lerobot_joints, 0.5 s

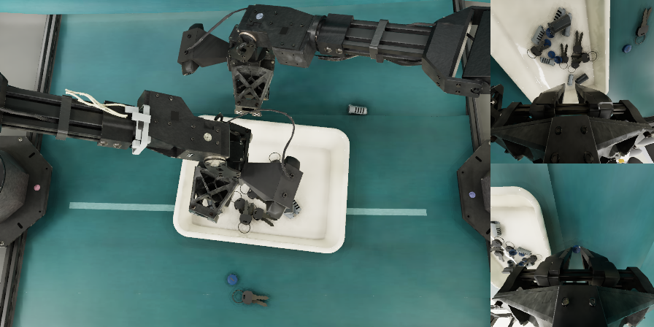R joints -22 36 -15 0 69 -16, 194 -2 46, 1 -1 -100, 99 -11 1, 18. L joints 2 19 9 0 62 22, 9 50 63, 0 2 -100, -93 36 1, 23. Camera -179 -3 797, 29 2 -96, 2 -100 -2
{"right_j1.pos": -22.0, "right_j2.pos": 35.6, "right_j3.pos": -14.5, "right_j4.pos": 0.3, "right_j5.pos": 69.0, "right_j6.pos": -16.3, "right_grip.pos": 29, "left_j1.pos": 1.5, "left_j2.pos": 19.2, "left_j3.pos": 9.3, "left_j4.pos": 0.2, "left_j5.pos": 62.3, "left_j6.pos": 22.1, "left_grip.pos": 37}

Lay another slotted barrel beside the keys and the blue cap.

{"right_j1.pos": -22.2, "right_j2.pos": 38.3, "right_j3.pos": -12.5, "right_j4.pos": 0.8, "right_j5.pos": 65.4, "right_j6.pos": -16.6, "right_grip.pos": 19, "left_j1.pos": 1.4, "left_j2.pos": 22.4, "left_j3.pos": 12.0, "left_j4.pos": 0.2, "left_j5.pos": 56.5, "left_j6.pos": 31.1, "left_grip.pos": 36}
